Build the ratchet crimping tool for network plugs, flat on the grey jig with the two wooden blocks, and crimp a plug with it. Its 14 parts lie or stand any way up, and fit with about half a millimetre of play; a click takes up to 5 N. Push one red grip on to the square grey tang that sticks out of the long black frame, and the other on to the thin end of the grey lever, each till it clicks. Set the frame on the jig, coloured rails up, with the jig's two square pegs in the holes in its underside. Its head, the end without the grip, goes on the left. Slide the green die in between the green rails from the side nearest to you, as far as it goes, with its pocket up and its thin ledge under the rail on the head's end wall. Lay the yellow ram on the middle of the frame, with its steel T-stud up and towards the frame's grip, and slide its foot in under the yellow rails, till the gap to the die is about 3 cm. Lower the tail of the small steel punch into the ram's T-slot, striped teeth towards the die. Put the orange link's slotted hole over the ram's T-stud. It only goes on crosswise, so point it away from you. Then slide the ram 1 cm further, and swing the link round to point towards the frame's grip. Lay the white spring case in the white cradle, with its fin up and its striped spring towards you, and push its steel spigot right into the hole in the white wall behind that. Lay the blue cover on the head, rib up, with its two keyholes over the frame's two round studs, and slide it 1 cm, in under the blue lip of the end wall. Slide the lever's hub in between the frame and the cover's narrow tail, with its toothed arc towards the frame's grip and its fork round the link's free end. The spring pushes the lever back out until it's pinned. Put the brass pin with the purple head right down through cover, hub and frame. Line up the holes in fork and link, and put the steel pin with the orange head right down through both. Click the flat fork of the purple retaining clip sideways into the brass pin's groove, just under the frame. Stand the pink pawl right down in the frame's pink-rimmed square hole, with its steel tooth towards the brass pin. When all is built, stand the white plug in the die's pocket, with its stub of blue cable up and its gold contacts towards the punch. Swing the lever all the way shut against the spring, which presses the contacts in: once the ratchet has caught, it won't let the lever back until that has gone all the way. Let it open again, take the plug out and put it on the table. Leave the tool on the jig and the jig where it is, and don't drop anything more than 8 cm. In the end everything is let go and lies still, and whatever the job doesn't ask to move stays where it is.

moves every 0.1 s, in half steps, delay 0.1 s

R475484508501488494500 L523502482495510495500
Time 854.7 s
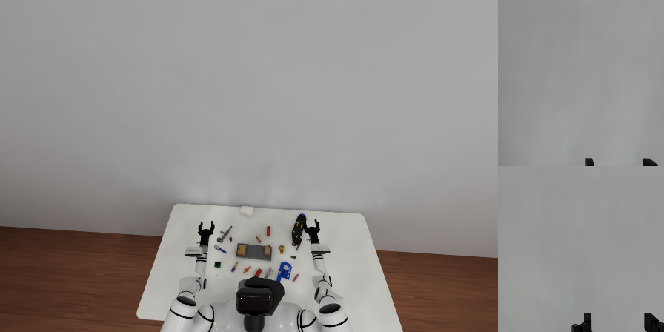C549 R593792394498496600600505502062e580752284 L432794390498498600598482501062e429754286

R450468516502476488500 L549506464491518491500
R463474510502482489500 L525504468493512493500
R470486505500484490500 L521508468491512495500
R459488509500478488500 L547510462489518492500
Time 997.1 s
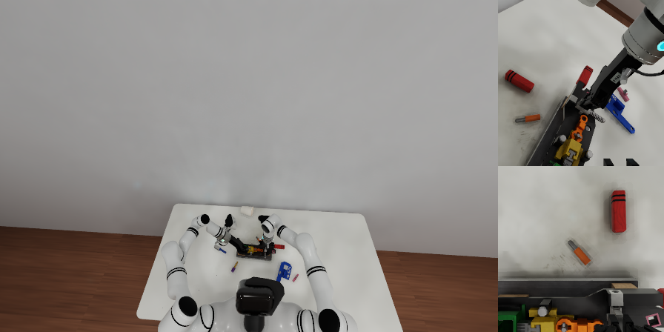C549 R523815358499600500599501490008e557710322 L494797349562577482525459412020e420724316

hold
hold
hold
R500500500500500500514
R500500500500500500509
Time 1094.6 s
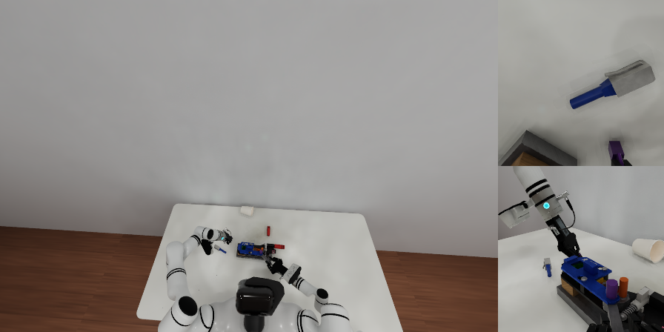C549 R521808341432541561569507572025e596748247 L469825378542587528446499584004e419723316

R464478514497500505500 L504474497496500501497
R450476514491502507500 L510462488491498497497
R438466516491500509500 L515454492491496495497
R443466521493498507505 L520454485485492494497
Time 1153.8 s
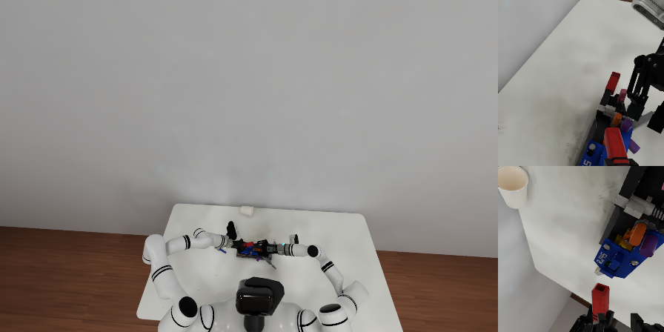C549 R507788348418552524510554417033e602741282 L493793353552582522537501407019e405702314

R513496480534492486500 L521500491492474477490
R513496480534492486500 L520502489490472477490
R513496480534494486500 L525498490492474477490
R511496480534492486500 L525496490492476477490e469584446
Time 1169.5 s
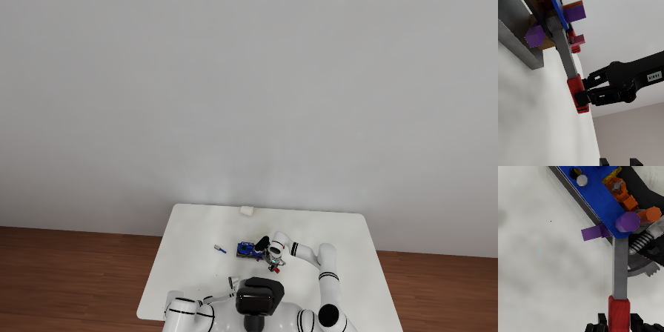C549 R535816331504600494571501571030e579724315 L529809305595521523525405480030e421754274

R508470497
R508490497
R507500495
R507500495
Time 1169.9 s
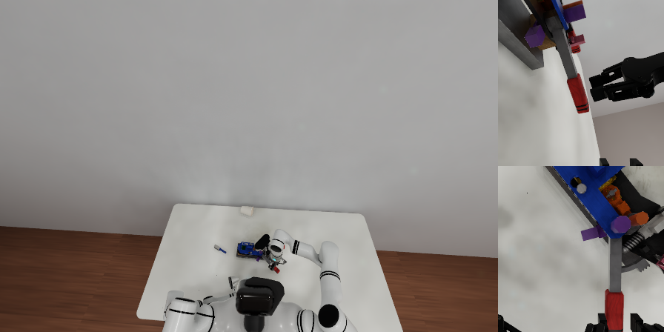C549 R535813331504600494570501571030e580722316 L529809305595521523525405480030e421754274

R507500495
R507500495
R504502497
R504502497
hold
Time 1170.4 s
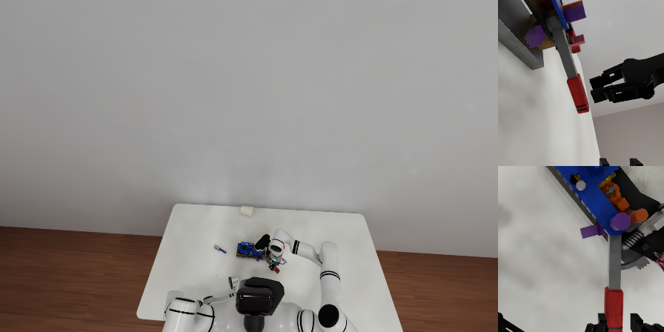C549 R536813331505600494571501571030e581721316 L529809305595521523525405480030e419754274

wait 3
R520482499506500501500 L484490513491496509500
R540462498512500500500 L468478525483490521500
R557452501516500499500 L454482532480488525500
R559450503518498499500 L452494528480488527500
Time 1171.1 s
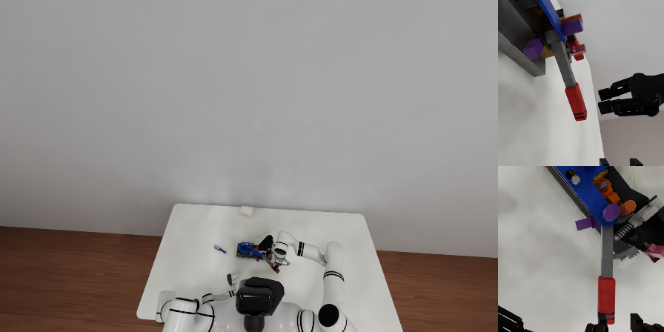C549 R541807330505600500570496571030e588719315 L525805309591533525536407490030e412750273

R551458502514500500500 L463496520485492521500
R549458502514500500500 L465494520483490521500
R553454502516500499500 L458494527480486525500
R539468502510500500500 L472492515486490516500
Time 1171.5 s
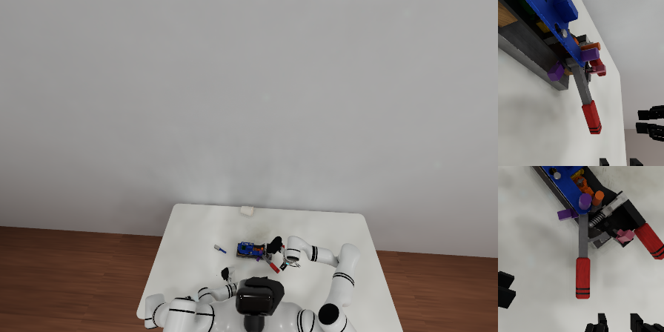C549 R551798330504599511569489571030e598714311 L518803316582550527551414504030e406746268

R535474503508502501500 L470498513485488519500
R532470499510500500500 L462496526482484525500
R524480498508500499500 L462488530480482525500
R511494502 L462494528480480527500
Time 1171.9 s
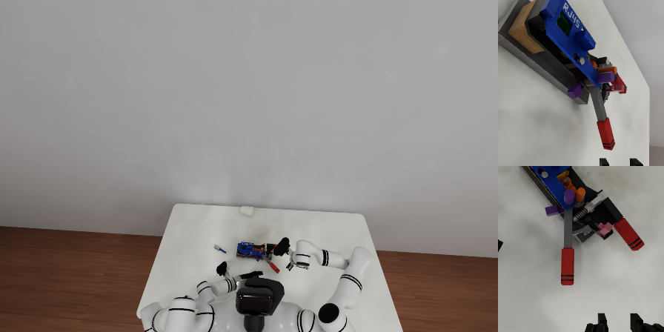C549 R557793330505598517569485571030e605710308 L510802321570566528562425521030e409748264

L464492528482480527500
L466492530484480527500e547526551
L465496532486480527500
L465496534488482526500
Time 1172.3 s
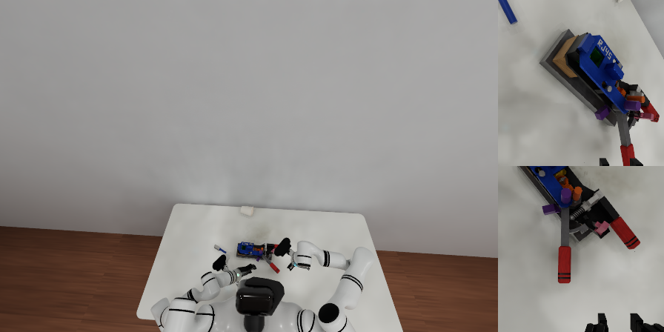C549 R557793330505598517569485570030e605710307 L501802327550582529571442541030e418753271

L467498534488480526500
L469500533488480526500
L469504531488478526500e540480599
L467508532490478528500e530468602
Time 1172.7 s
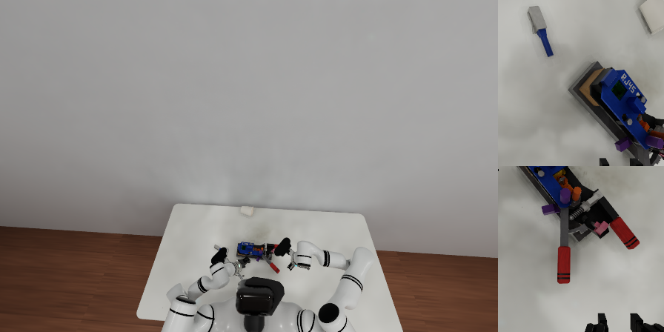C549 R557793330505598517569485570030e605710307 L492803334526593526570463561030e430753288

L460510539493482532500
L460510539493478530500
L465514532492478528500e539466565
L465516532494478527500e535458565
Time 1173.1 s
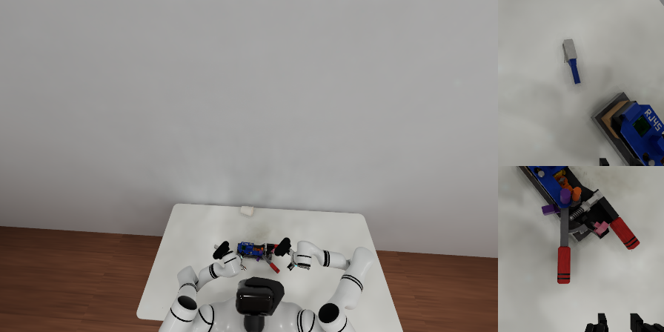C549 R557793330505598517569485570030e605710307 L484806340505597523565479573030e437748300

L460516539496478529500
L465516534496480527500
L479512522499486518500e526468534
L484510517500490514500e517468534
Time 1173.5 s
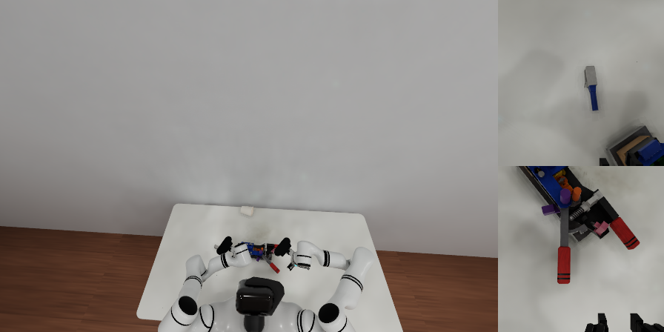C549 R557793330505598517569485570030e605710307 L477810346485597519556492582030e443742309

L481508519500492512500
L482508517500490512500
L489510510500492510500
L497504507e509482517
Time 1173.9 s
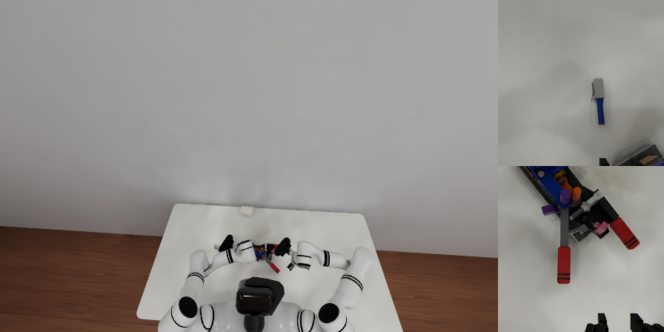C549 R557793330505598517569485570030e605710307 L473812349475595518551497586030e447738312

L497504507501498504500e505478517
L492504511501496506500
L492506511499494506500
L493508507499496506500
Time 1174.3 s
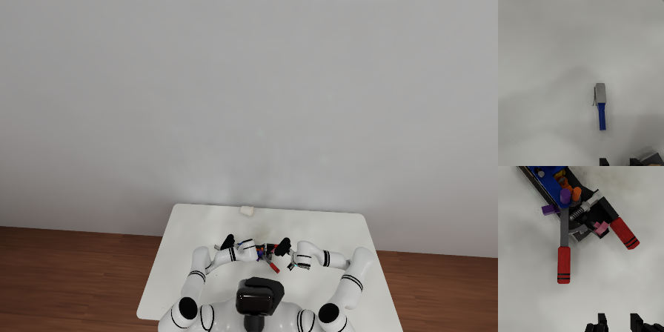C549 R557793330505598517569485570030e605710307 L472813350471594517548499588030e449736314

L495506505
L498504502e504486510
Le502486510
L499498506
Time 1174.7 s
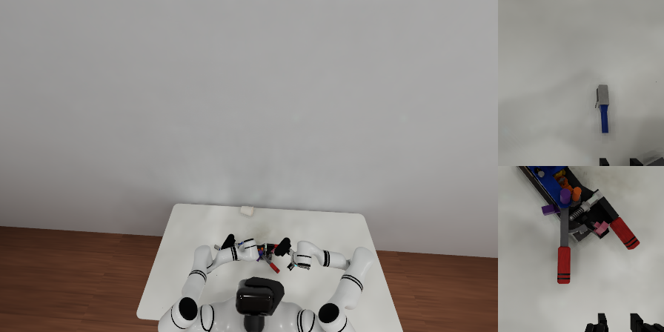C549 R557793330505598517569485570030e605710307 L472814350470594516548500588030e450735315

hold
hold
hold
hold
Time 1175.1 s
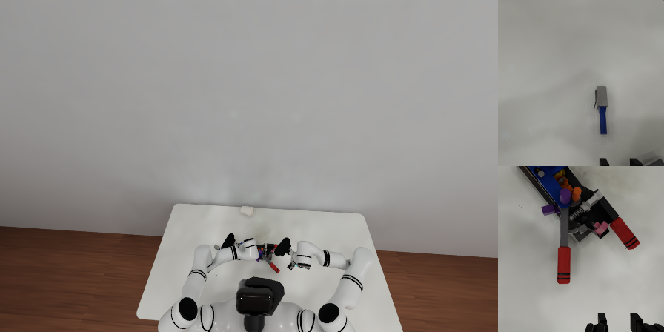C549 R557793330505598517569485570030e605710307 L471814351470594516548500588030e449735316

L480518511
L459538521500498500500
L464530516
L466530516
L463538520e481494505
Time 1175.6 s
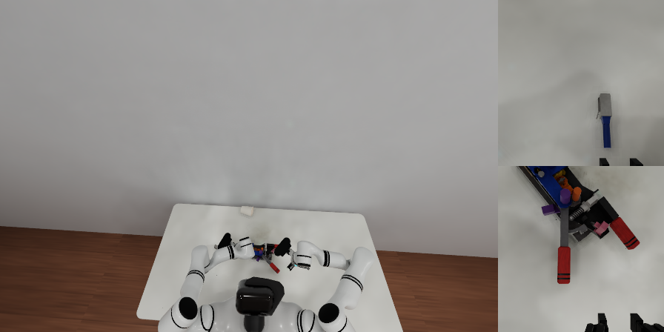C549 R557793330505598517569485570030e605710307 L466820354470594516548500588030e446735315

L458536519e481492507
L470528517
L476526512
L477526508
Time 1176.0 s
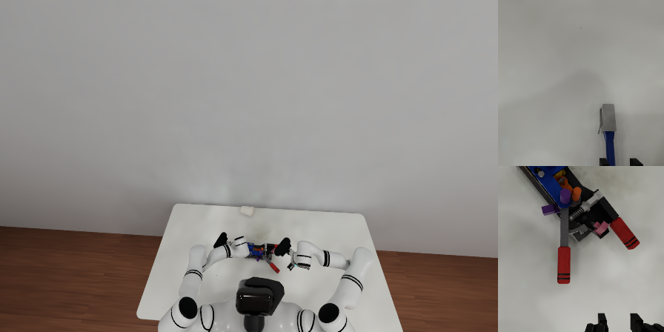C549 R557793330505598517569485570030e605710307 L459827358470594516547500588030e443735315

L487514506
L492514503
L496516503
L496516501e507496503
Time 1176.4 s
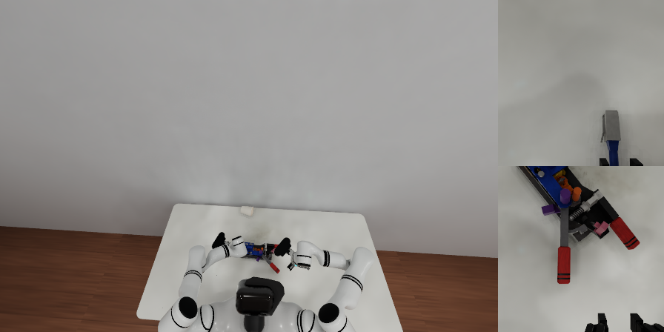C549 R557793330505598517569485570030e605710307 L456830359470594516547500588030e443736315

L496516501e507494505
L496512503
L494512503
L498508500
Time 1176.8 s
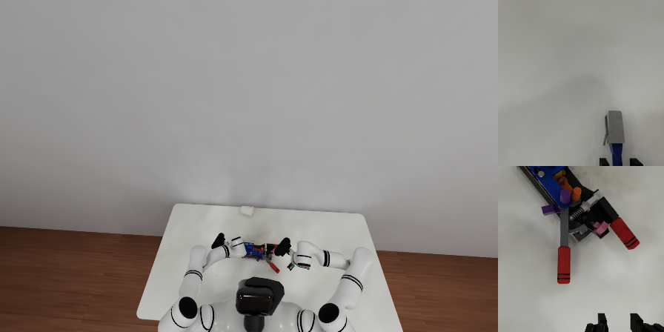C549 R557793330505598517569485570030e605710307 L456833359470594516547500588030e443735315

L500506500500500500494
L500506500500500500494
L500504500500500502488
L500502500500500500491
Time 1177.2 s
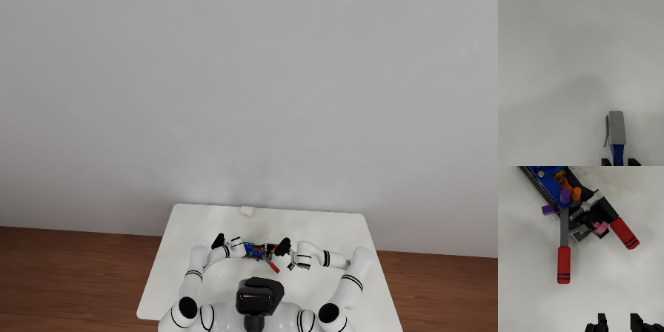C549 R557793330505598517569485570030e605710307 L455834359469594516546500589022e444736315

L502500500500502500493
hold
L500502498500500500484e501490508
L500502498500500500484e501490508
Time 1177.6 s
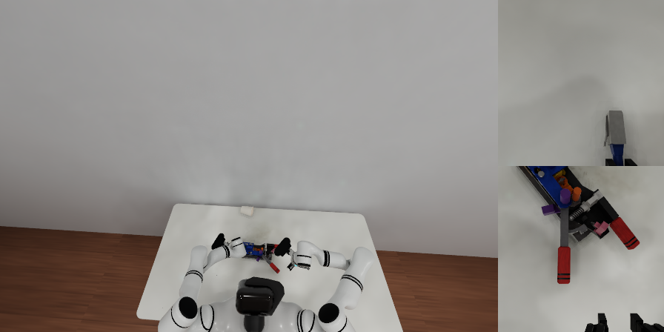C549 R557793330505598517569485570030e605710307 L455834359469594516547500588011e444736315

L502498502500500500490
L500500502500500500490
L500500500500500500490
hold
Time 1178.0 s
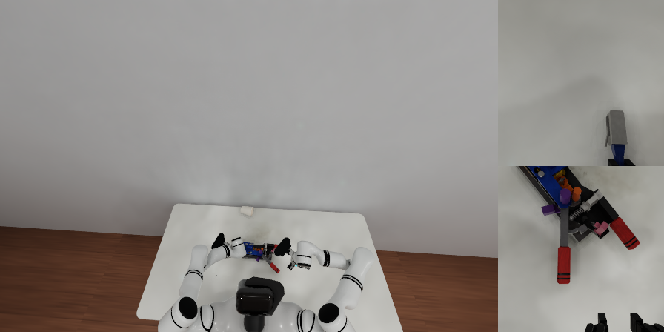C549 R557793330505598517569485570030e605710307 L456834359469594516547500588011e444735316

hold
hold
L500486500
L498472500
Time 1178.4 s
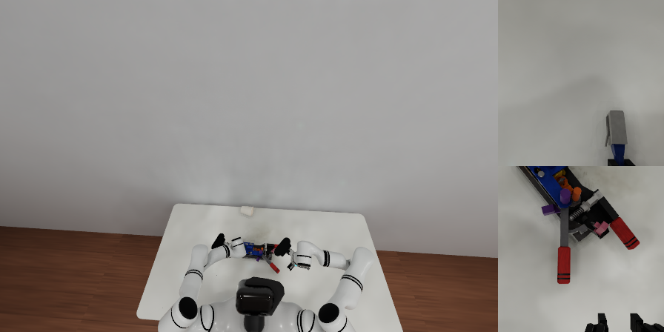C549 R557793330505598517569485570030e605710307 L456833359470594516547500588011e443734316

L506456497499498494490
L515450492500496486490
L520456485500494474490
L521466480501492465490
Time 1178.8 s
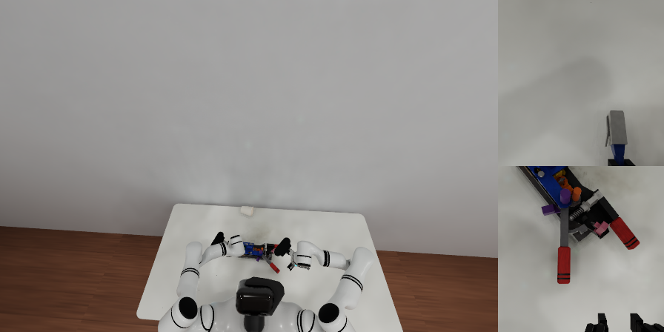C549 R557793330505598517569485570030e605710307 L461824357480597516546495589010e435731317

L521472480498490464490
L523476478498490464490e428482483
L527478478496490464490e432484478
L527478478496490464490
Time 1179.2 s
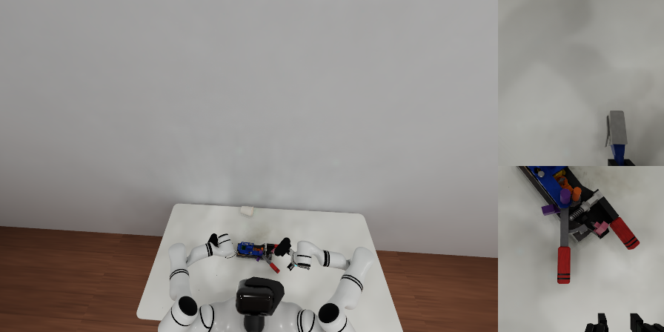C549 R557793330505598517569485570030e605710307 L468818352509599514536484592010e419729313

L529480479496490464490
L528484473492490465490
L528486475492490463490
L530486475492490463490
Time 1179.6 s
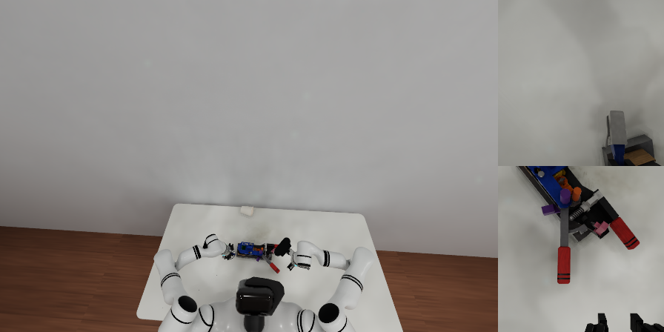C549 R557793330505598517569485570030e605710307 L475814348531594511527480594010e410729306

L530488475490490463490
L532490475490492463490
L530492475488490463490
L532494475488490463490
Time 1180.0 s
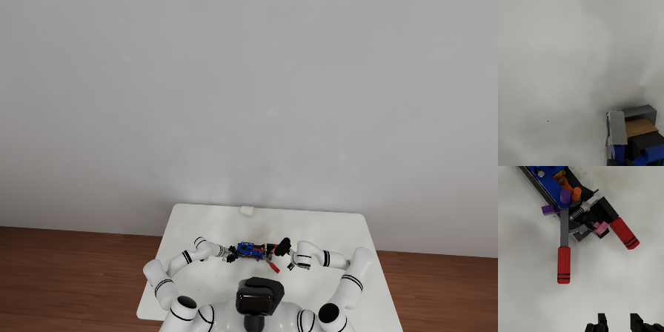C549 R557793330505598517569485570030e605710307 L482812343554584507517480597010e404732297

L534494474486492464490
L536496472486492462490e498524464
L537496476484492462490
L535498476484492464490
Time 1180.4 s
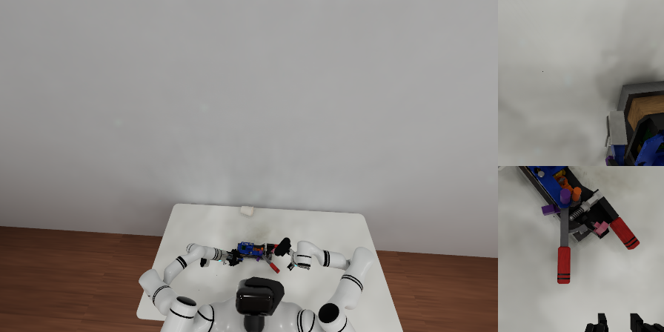C549 R557793330505598517569485570030e605710307 L489811339574568503509485598010e404737290

L540498473484494462490
L542500469482496462490
L538500474482496464490
L537500478483498468490
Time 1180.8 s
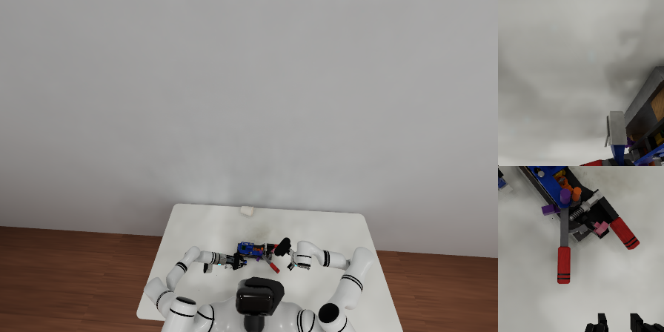C549 R557793330505598517569485570030e605710307 L495811334588548500504493600010e409744285

L524500484489498482490
L521498491494500485490
L517500491493500483490
L515508492492500489490
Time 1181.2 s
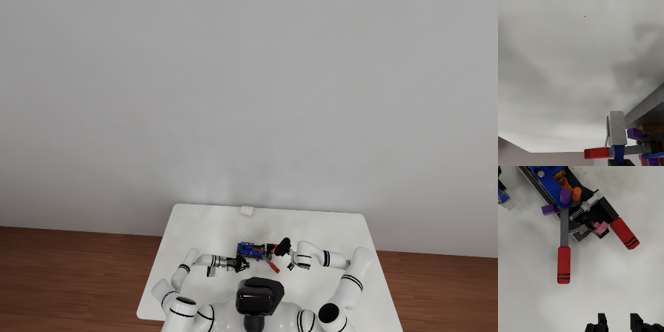C549 R557793330505598517569485570030e605710307 L499812332593536498503499600010e415748286

L514508496
L506510499
L504510499
L504512499
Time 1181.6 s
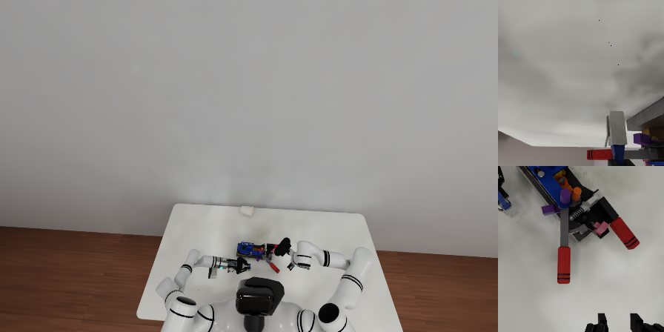C549 R557793330505598517569485570030e605710307 L500814331594535497503500600010e418749288

L504510499
L504504499
L504498499
L502498500
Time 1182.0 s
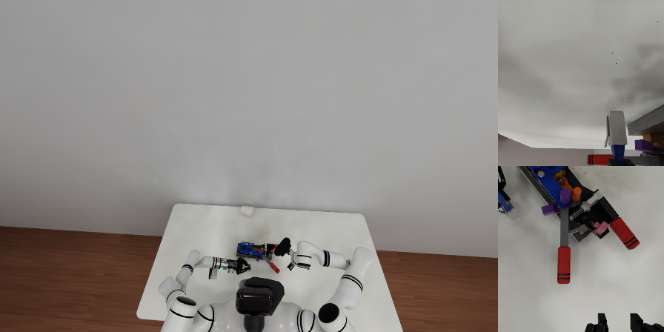C549 R557793330505598517569485570030e605710307 L500816331594535497503500600010e420750288

L502498500
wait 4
L500506500
L500512500
L502512500
L504508499
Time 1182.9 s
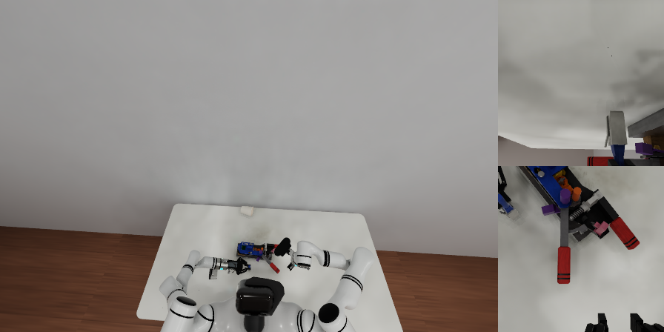C549 R557793330505598517569485570030e605710307 L500817331594534497503501600010e421750289

L502510500
L502512500
L502506500
hold
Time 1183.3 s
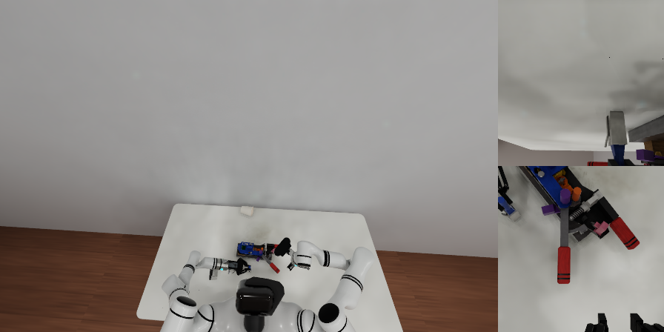C549 R557793330505598517569485570030e605710307 L500819331594534497503501600010e423750290

hold
hold
L500500500502500500514
L500500500502500500512
L500500500500500500510
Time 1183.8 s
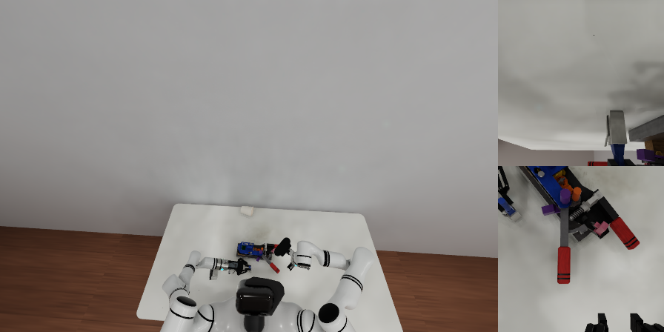C549 R557793330505598517569485570030e605710307 L500819331594534497503500600021e423750290

hold
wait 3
L490496500
L480492501
L482496501
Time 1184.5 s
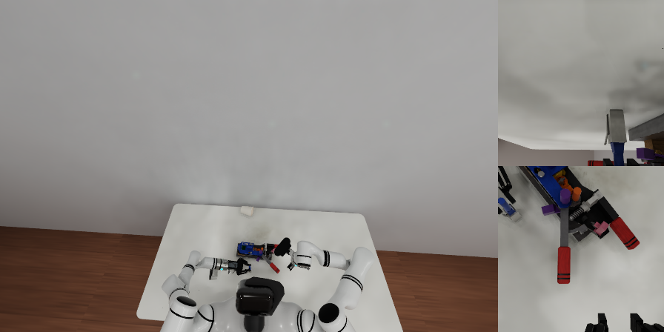C549 R557793330505598517569485570030e605710307 L499818331594534497503500600021e422750290

L484496501
L484494501
L482494501
L484494501
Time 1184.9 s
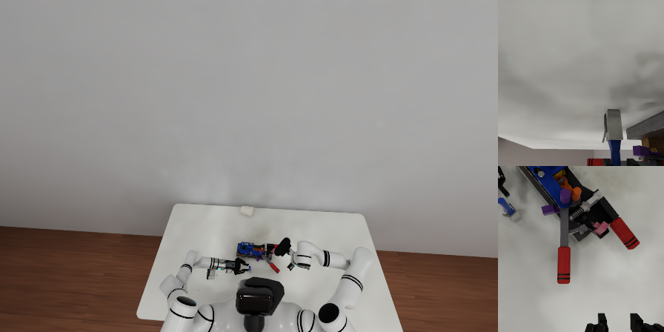C549 R557793330505598517569485570030e605710307 L496817331594534497503500600021e420749290

L486494500
L486494502
L486496500
L492498501
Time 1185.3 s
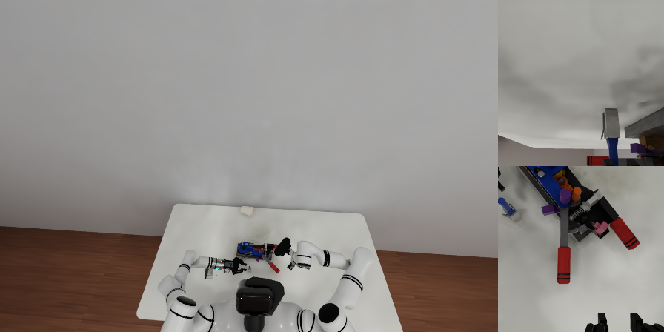C549 R557793330505598517569485570030e605710307 L494816331594534497503500600021e419749290

L496500501
hold
hold
R486506502500492510500 L506498499500500514500
R471512507499484518500 L512494500500500528500
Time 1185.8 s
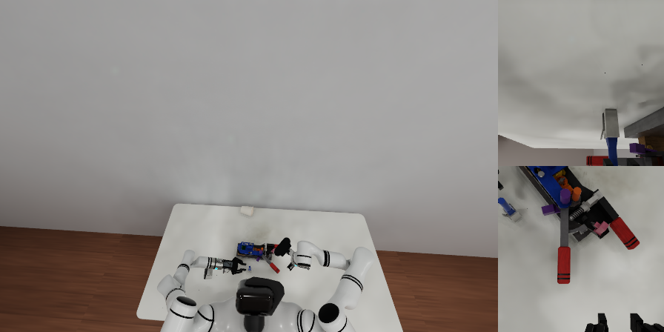C549 R555793330501599517567486573030e607710306 L494816331593538497503502600021e416747289

R465516510500482524500 L512492500506500536500
R461518512502480528500 L507498503506500540500
R464516514506480527500 L511494502506502540505
R466516514510480527500 L511492506508502539505
